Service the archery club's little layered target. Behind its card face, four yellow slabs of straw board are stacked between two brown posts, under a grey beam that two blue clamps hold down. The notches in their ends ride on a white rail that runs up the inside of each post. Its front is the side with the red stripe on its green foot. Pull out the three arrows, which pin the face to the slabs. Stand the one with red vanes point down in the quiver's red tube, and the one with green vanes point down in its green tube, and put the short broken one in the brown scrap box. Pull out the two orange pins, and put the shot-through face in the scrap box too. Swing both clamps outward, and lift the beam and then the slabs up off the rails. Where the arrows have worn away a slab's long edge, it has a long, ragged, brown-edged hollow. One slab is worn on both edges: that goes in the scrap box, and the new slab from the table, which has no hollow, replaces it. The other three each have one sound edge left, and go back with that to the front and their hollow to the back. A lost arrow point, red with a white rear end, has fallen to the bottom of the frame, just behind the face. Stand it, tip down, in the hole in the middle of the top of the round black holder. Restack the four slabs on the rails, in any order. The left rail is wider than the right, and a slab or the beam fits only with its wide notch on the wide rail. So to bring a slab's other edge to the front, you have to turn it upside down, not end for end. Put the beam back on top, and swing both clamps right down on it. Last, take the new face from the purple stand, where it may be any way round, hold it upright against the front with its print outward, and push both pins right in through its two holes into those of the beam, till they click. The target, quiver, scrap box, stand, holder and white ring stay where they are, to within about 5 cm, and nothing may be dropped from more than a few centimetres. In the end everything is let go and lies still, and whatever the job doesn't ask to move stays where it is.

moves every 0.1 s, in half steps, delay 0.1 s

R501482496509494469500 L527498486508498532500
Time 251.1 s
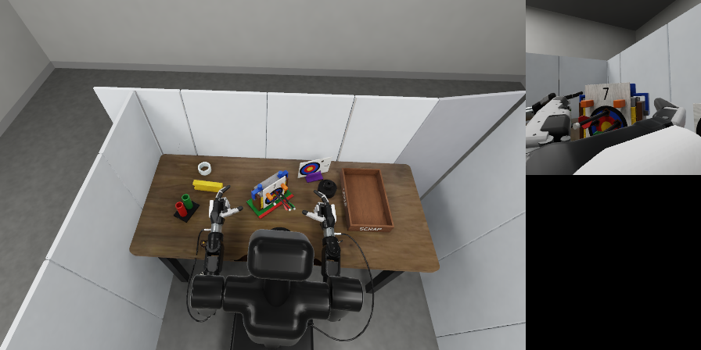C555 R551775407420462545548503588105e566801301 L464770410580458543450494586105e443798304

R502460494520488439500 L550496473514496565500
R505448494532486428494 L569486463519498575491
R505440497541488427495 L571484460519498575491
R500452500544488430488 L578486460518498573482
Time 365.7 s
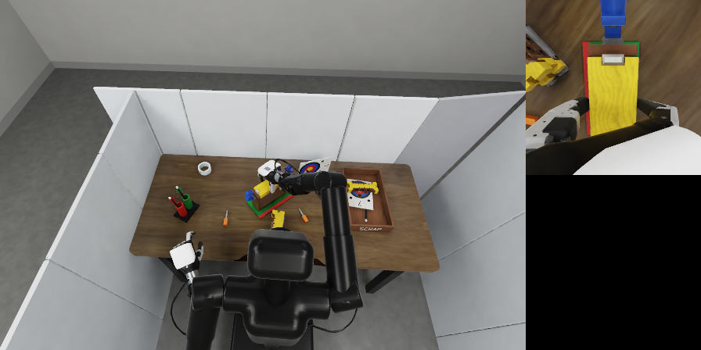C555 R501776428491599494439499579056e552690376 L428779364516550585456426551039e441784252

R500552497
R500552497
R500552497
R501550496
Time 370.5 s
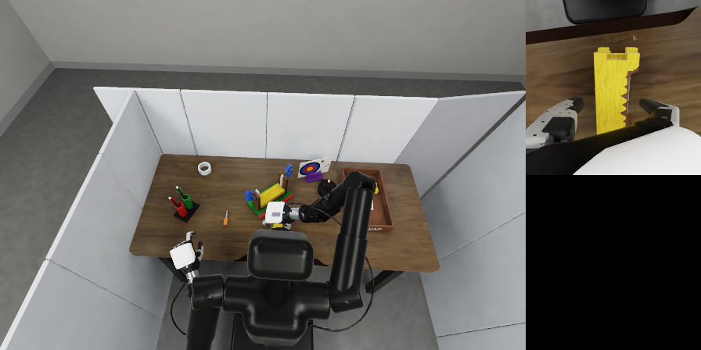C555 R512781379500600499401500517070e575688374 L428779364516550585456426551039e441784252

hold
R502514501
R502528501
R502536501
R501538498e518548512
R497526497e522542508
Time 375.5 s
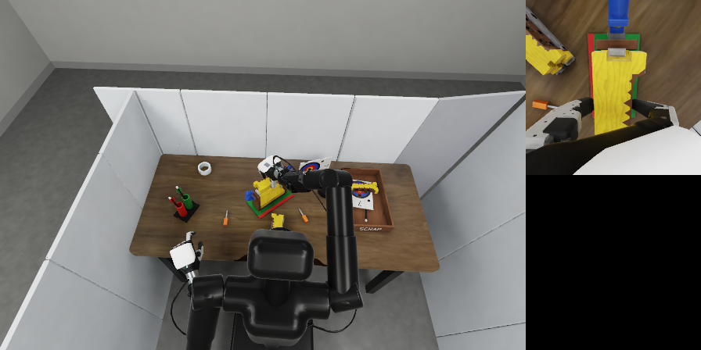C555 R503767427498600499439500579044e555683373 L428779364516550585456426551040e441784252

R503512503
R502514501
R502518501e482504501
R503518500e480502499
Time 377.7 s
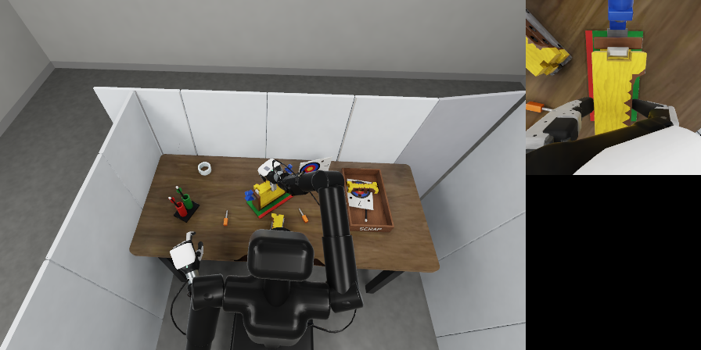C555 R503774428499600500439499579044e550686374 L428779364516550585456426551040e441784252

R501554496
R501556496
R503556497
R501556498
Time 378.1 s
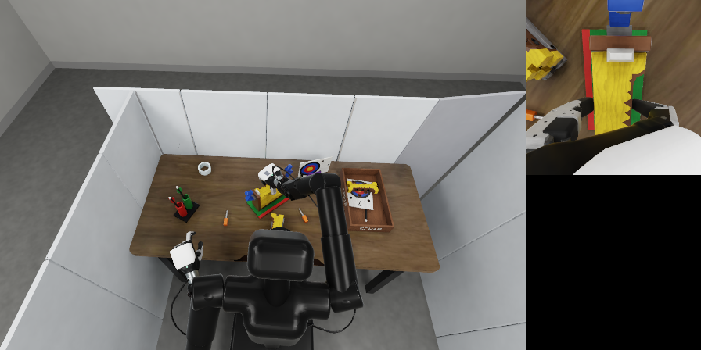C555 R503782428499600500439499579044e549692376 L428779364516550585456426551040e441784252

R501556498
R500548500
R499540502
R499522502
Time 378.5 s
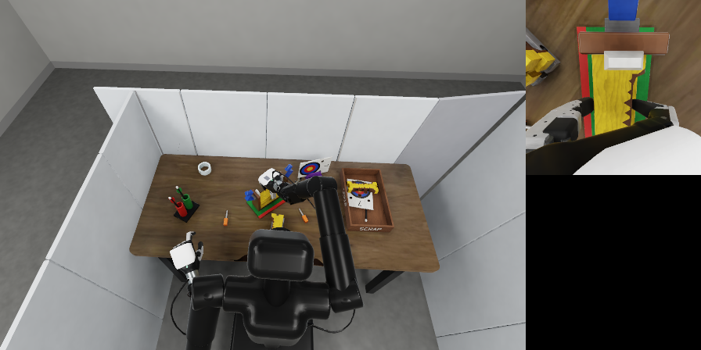C555 R503791428499600500439500579044e548700378 L428779364516550585456426551040e441784252

R499508502
hold
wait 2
R500500500500502500528
R500500500500502500528
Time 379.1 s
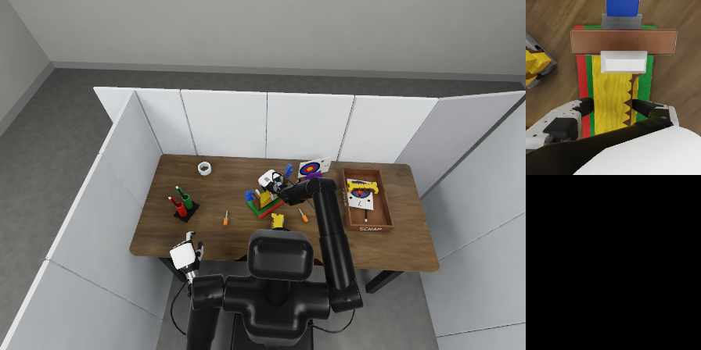C555 R503793428499600499439500579044e548702379 L428779364516550585456426551040e441784252

R500500500500500500522
R498502499500500500506
R500502497
hold
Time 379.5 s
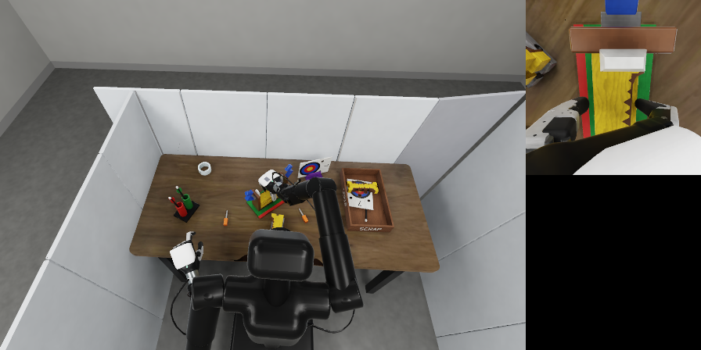C555 R503793428499600500439500579058e548701379 L428779364516550585456426551040e441784252

hold
R500454500
R500410500
R496378502
R501368508
R503376484502482501500
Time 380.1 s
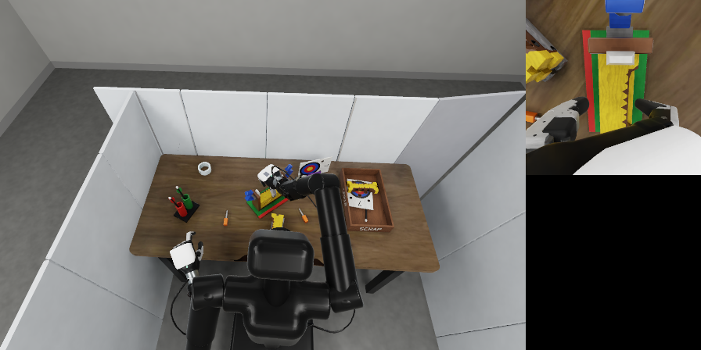C555 R503779428500600500439500579058e549690375 L428779364516550585456426551040e441784252

R505386458499464502500
R517432416496458502500
R528474386496460502500e578458476
R528514366493460502505e577484487
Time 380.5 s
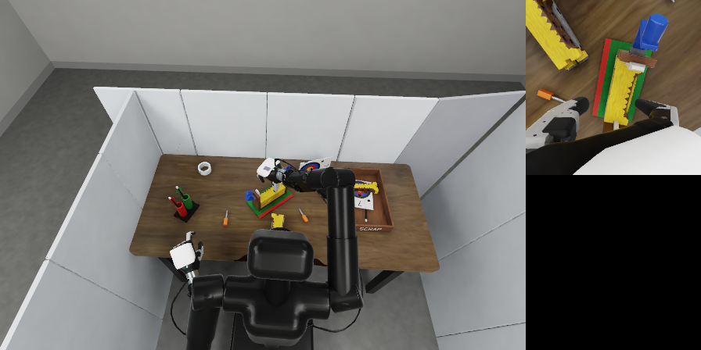C555 R503761417499600500422499562058e556675369 L428779364516550585456426551040e441784252

R528534363492464504505
R526550369492466504505
R528562373492464501500
R526584395490462500500e542568531
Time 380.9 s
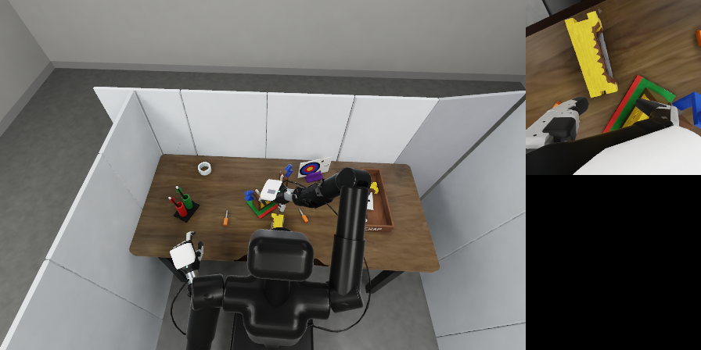C555 R507767393498600498407499538059e567675369 L428779364516550585456426551040e441784252

R522598415490460500500e541594541
R515580453492480501500
R509556482493496499500
R504538498e522548515
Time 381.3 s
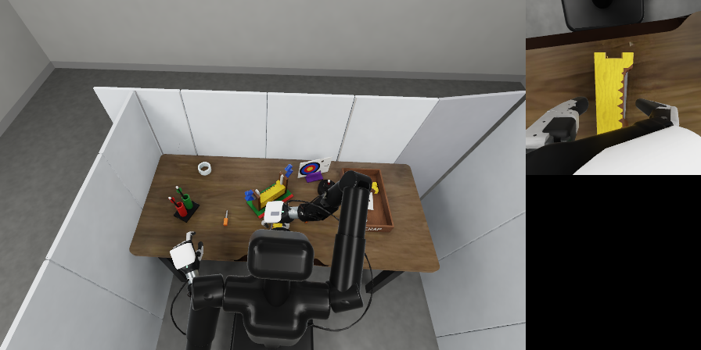C555 R511782379499600493402500517059e572688374 L428779364516550585456426551040e441784252

R500532497e525546510
R501522496
R504510501
R504502501
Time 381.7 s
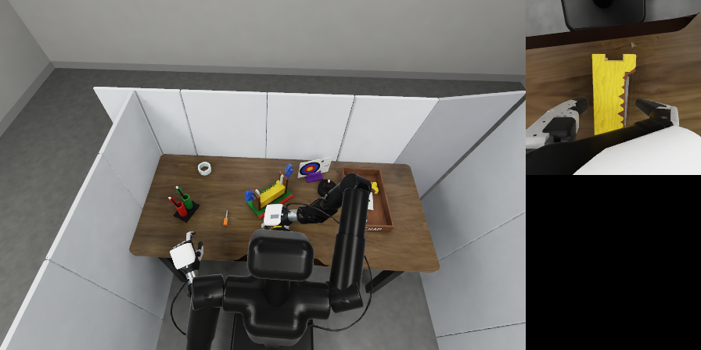C555 R510787378499600493401500516060e574694376 L428779364516550585456426551040e441784252

R504502501
R504502501
R504502501
hold
hold
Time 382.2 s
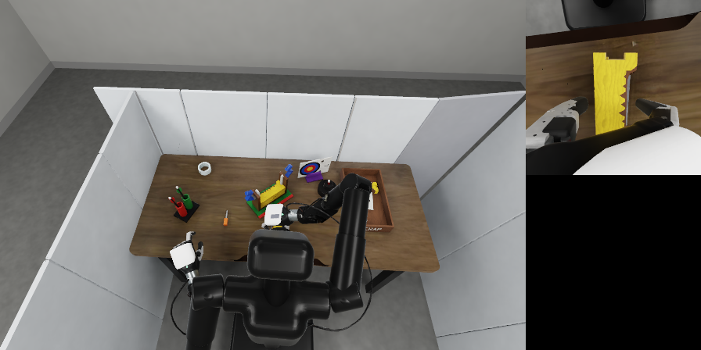C555 R511787378499600493401500516060e575694376 L428779364516550585456426551040e441784252

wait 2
R500514500
R500528500
R500534500
R498534499e518546507
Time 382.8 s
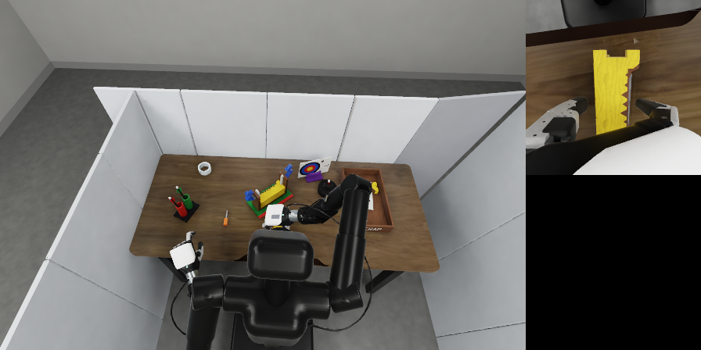C555 R511790379499600493401500517060e575697376 L428779364516550585456426551040e441784252

R497524497e522540505
R497512497
R499502502499502502460
R497500503502502501460
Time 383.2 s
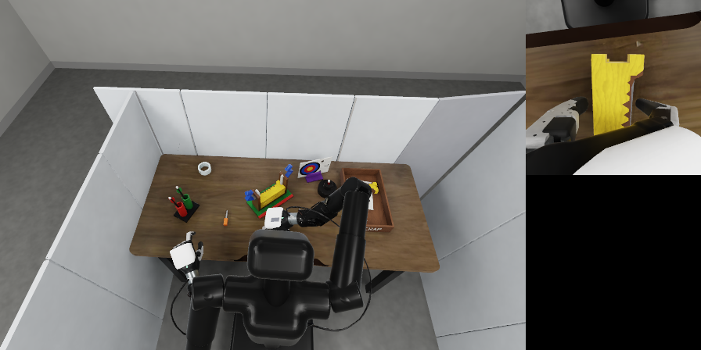C555 R511794378500600492401501516051e577702377 L428779364516550585456426551040e441784252

R499500502500500500464
R500500500500500500463
R500500500500500500463
hold
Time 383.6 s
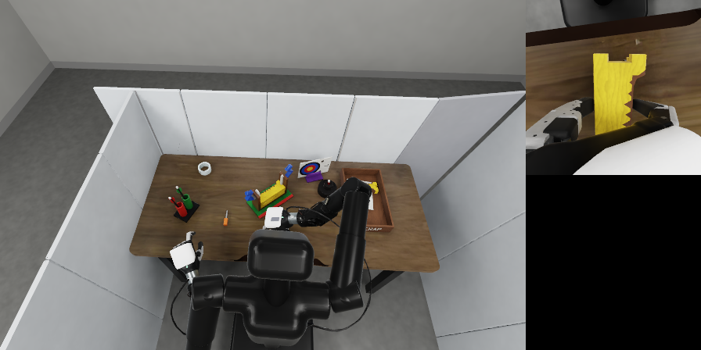C555 R511794378499600493401501517044e577702377 L428779364516550585456426551040e441784252

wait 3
R498470499
R498442499
R497406520502516501490
R490384541503530503490e525418466
R483382576507534503490e516422467
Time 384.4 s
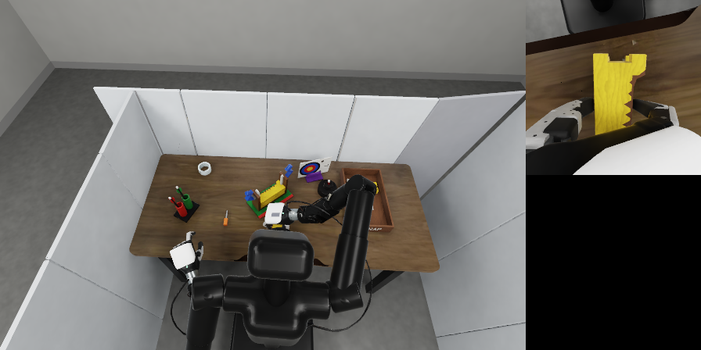C555 R512784380500599490403503525044e579694375 L428779364516550585456426551040e441784252

R477386599507536503490
R476398619507534501490
R476406629509532502490
R473418635509536502490
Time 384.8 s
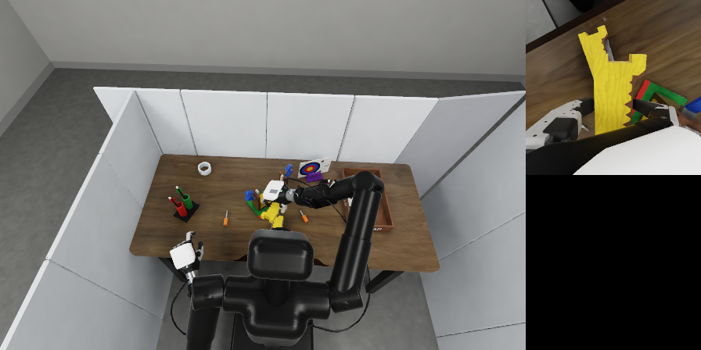C555 R509766398498600490413503549044e579683370 L428779364516550585456426551040e441784252

R472430637507538501490
R470472620506544499490
R473510607506552499490
R484532559503532500490
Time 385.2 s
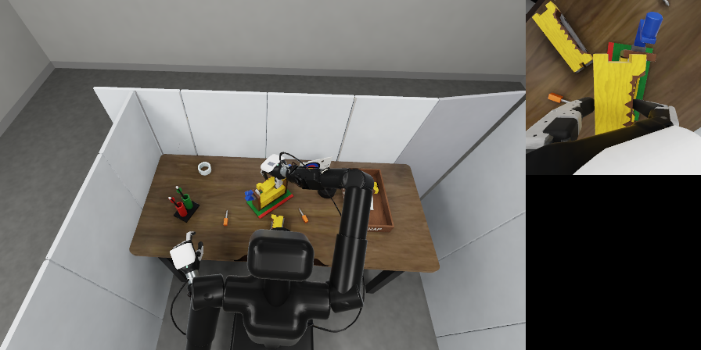C555 R505756423495600495432500574044e570681371 L428779364516550585456426551040e441784252

R492540517500510500490e457510509
R494536498e465498502
R505530504
R496510502
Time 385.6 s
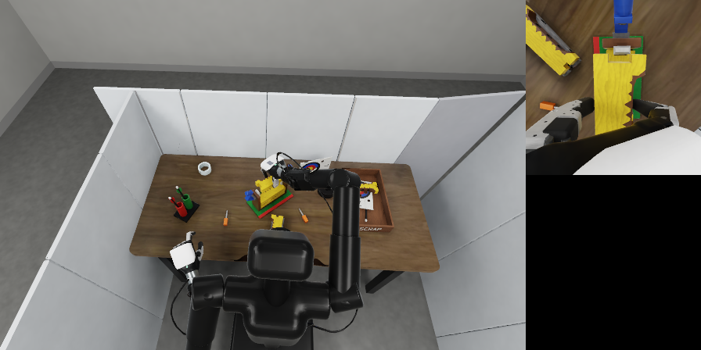C555 R505765427496600495440502580044e562684374 L428779364516550585456426551040e441784252

R494502501
R496500502
R496498502
R496498502
hold
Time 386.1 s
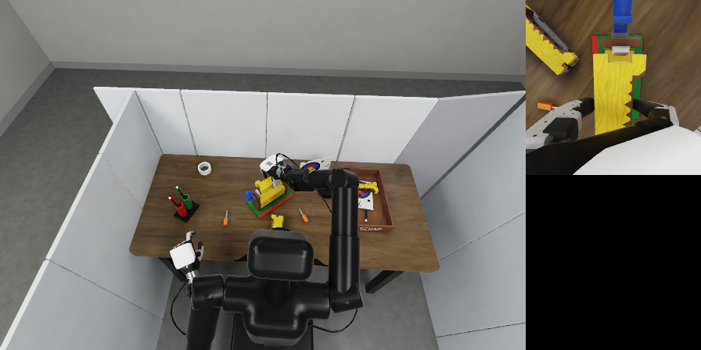C555 R504765427495600495440501580044e561684374 L428779364516550585456426551040e441784252

hold
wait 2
R499506502
R497512500501498498490
R498510499
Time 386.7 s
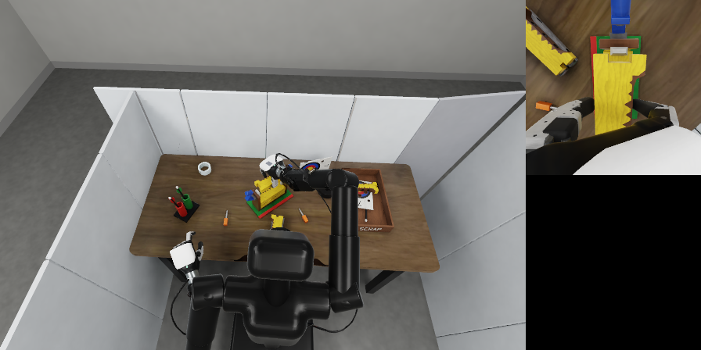C555 R503765427495600496440500580044e561684374 L428779364516550585456426551040e441784252

R498512499e473488496
R500514500e465486495
R503510500
R500506503
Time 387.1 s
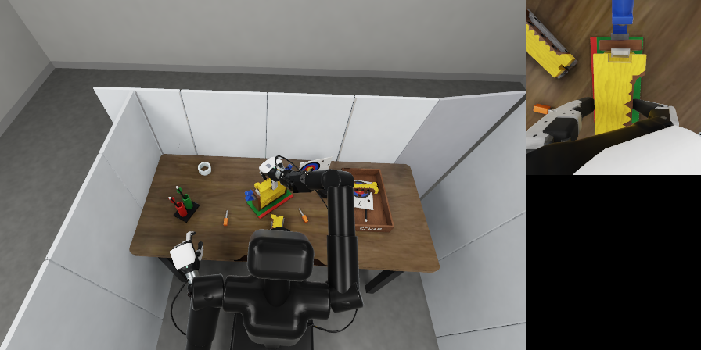C555 R503768427495600495439501580044e557685374 L428779364516550585456426551040e441784252

R499510502
R500510500e481496498
R503512500e480496497
R506514499
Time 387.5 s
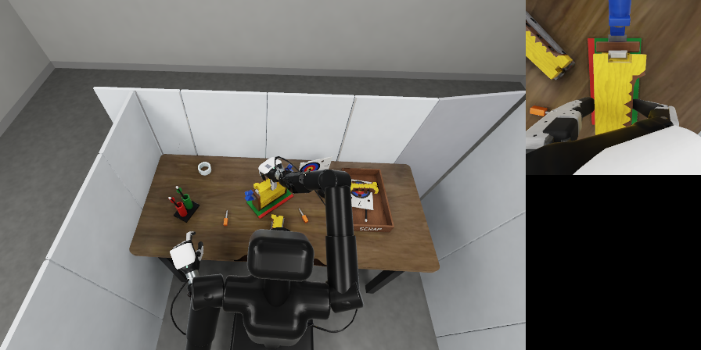C555 R502770427494600496439500579044e555685374 L428779364516550585456426551040e441784252

R503508500
R503512500
R501516498
R500512500
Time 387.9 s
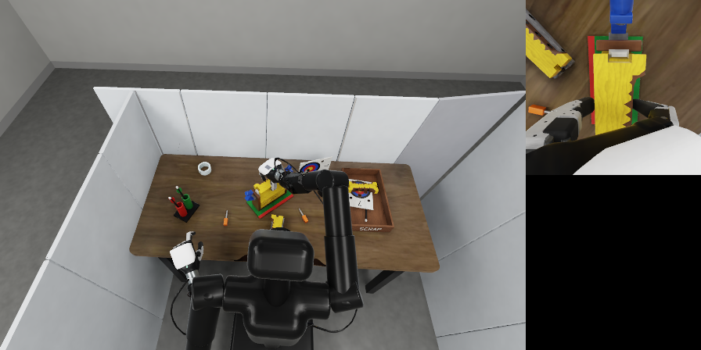C555 R503771427495600497439500579044e553685374 L428779364516550585456426551040e441784252

R501508498
R504502501
R503500503
hold
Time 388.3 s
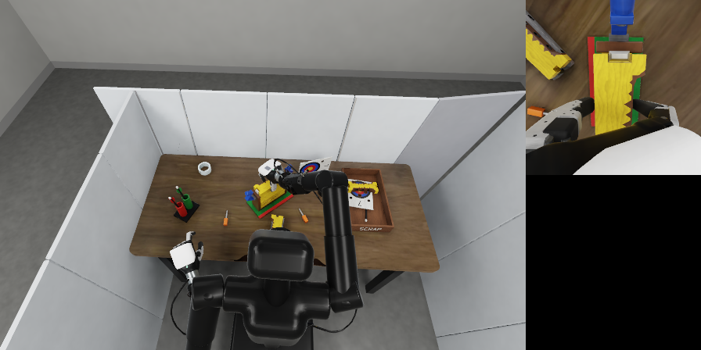C555 R502772427495600496439500579044e553686375 L428779364516550585456426551040e441784252

R503514500
R504530498
R504542498
R503548497
R501550498
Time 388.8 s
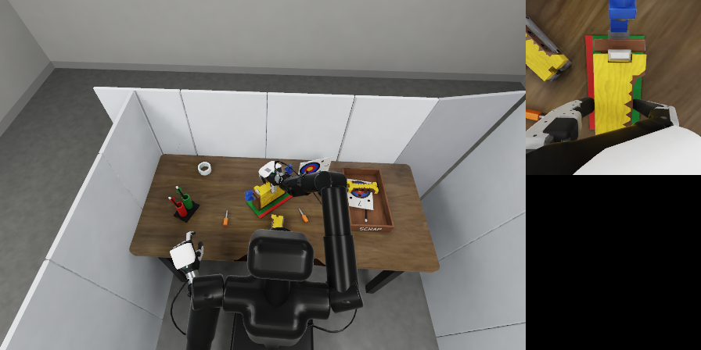C555 R503777427495600497439499579044e553689376 L428779364516550585456426551040e441784252

R501550498
R501544498
R499536502
R500520503
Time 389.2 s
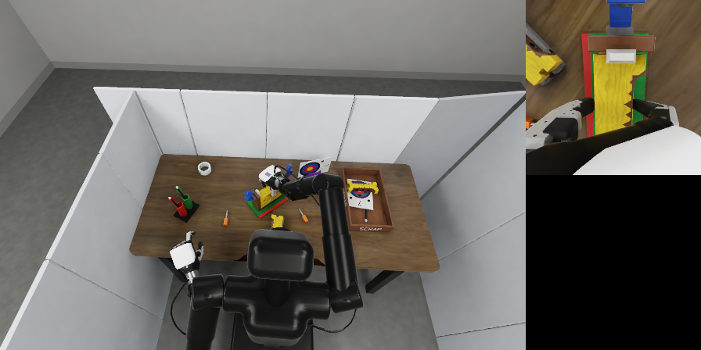C555 R502785427495600496439500579044e552695378 L428779364516550585456426551040e441784252

R502508501
hold
hold
R500500500500498500527
R500500500500498500527
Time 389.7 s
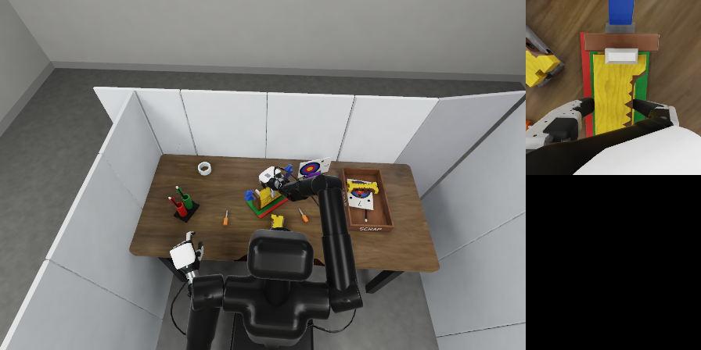C555 R503787427495600496439500579044e552697378 L428779364516550585456426551040e441784252

R502500501500500500521
R501502498500500500506
hold
hold
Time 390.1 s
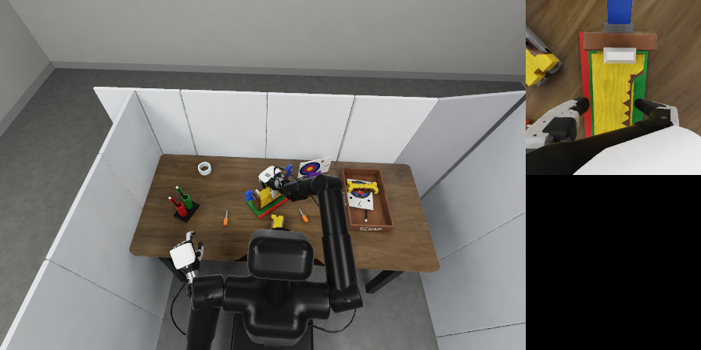C555 R502786428495600497439500579057e552697378 L428779364516550585456426551040e441784252

hold
R498456499
R500408500
R498372496500490500500
R498356496503482503500
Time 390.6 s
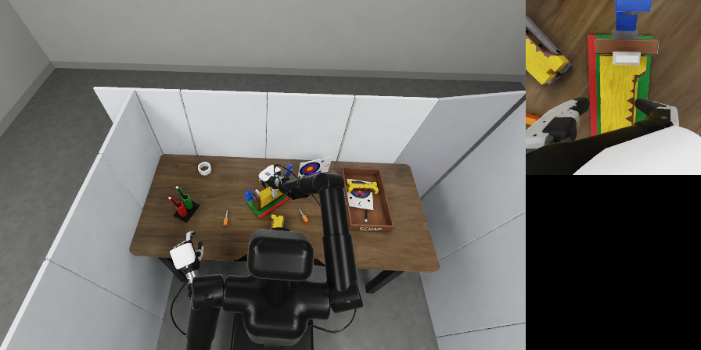C555 R503779426496600494437502578057e553691376 L428779364516550585456426551040e441784252

R511406445500464503505
R521460394497450503505
R525516366492454504505e581490488
R531546366490462502500e578516501
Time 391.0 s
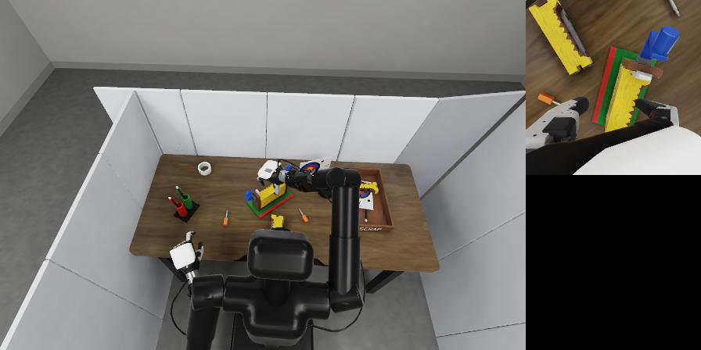C555 R504764414496600495418500558058e561678370 L428779364516550585456426551040e441784252

R526564372491466505500
R525576374492464504500
R523594392490460502500
R522610409489458501500e535602533
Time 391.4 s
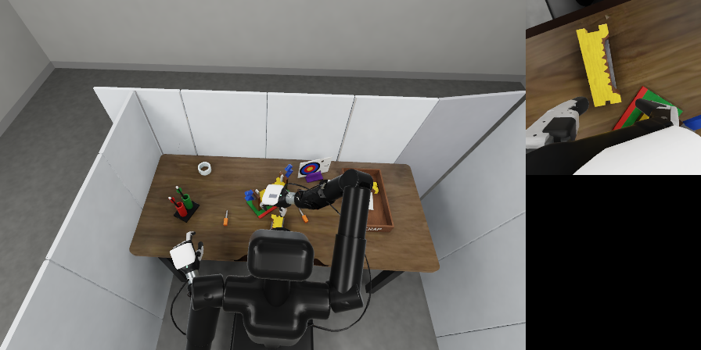C555 R508775390496600492405499532059e571683372 L428779364516550585456426551040e441784252

R516590449490476500500e536594526
R506562477490496500500
R501538498
R499530502
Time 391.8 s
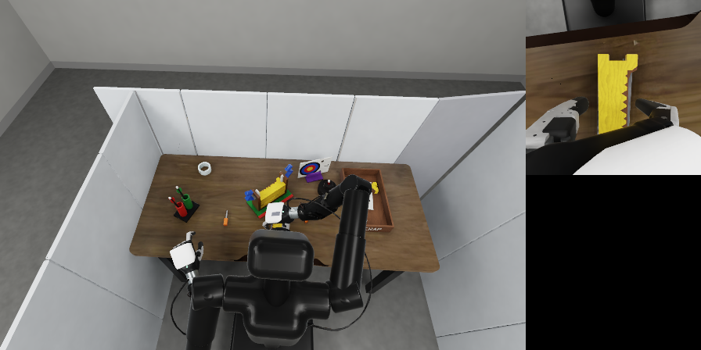C555 R511791381498599486401501517059e576698377 L428779364516550585456426551041e441784252

R499520502e515530504
R498510499e514520501
hold
hold
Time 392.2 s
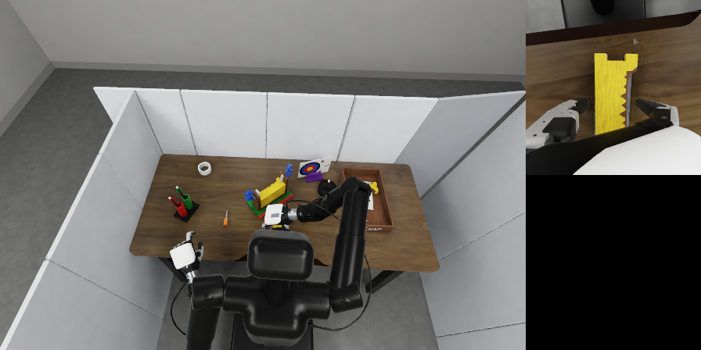C555 R511794380498599485401500516059e577702377 L428779364516550585456426551041e441784252

hold
hold
hold
hold
hold
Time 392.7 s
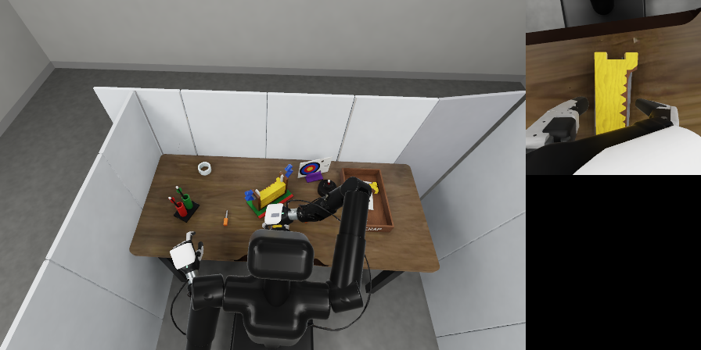C555 R511794381498599486401501517059e577702377 L428779364516550585456426551041e441784252

hold
R500514500
R500528497
R500534497
R499534494e512544504
R497524495e514536501
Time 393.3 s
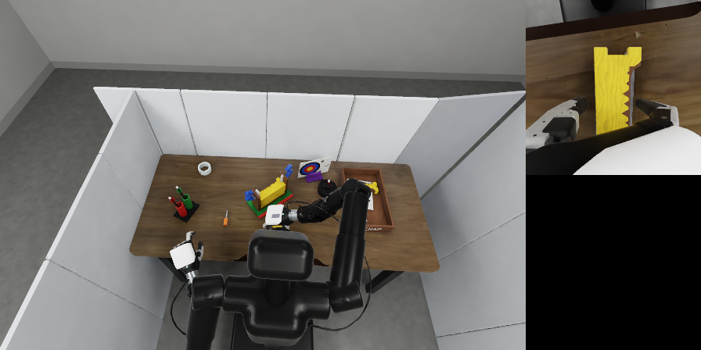C555 R512798381499599487402501517059e578705378 L428779364516550585456426551041e441784252

R497512495
R498504499500500503460
R498500499502500501460
R498500499499500502464
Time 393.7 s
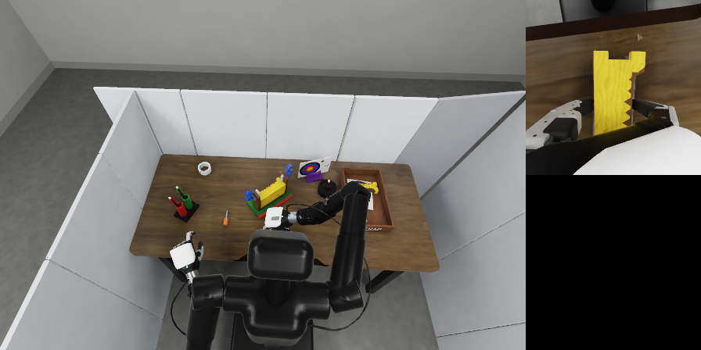C555 R511801380498599486401501516043e579710378 L428779364516550585456426551041e441784252

R498500499499500502464
R497500500500500500464
R500500500
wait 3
R498472499
R498444499
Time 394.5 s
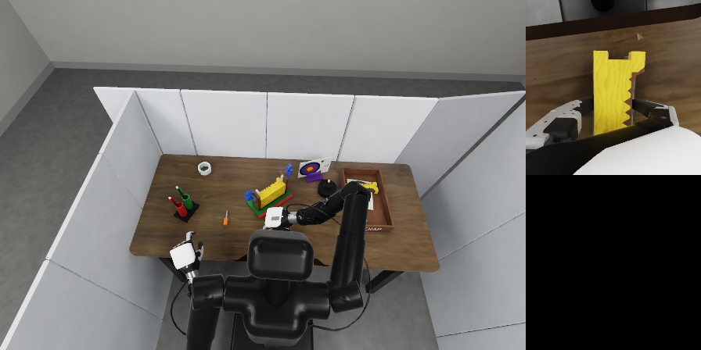C555 R511801380498599486401501517044e579709378 L428779364516550585456426551041e441784252

R496410486502514501490
R491388472503526503490
R485372496503532503490
R479366526502536501490
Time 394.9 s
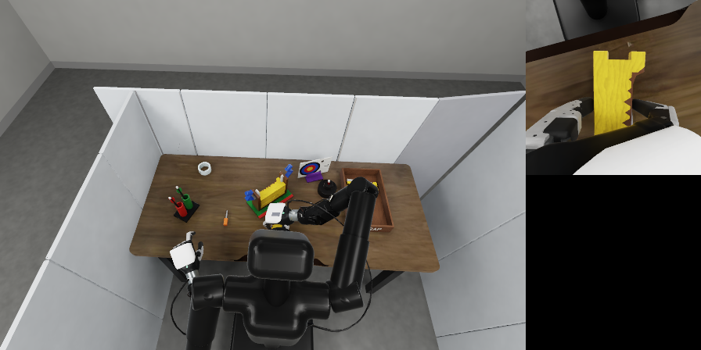C555 R511786378497599485405502531044e582698375 L428779364516550585456426551041e441784252

R474374574507536501490
R474384600512532502490
R476404619509530502490
R477418630507530501490
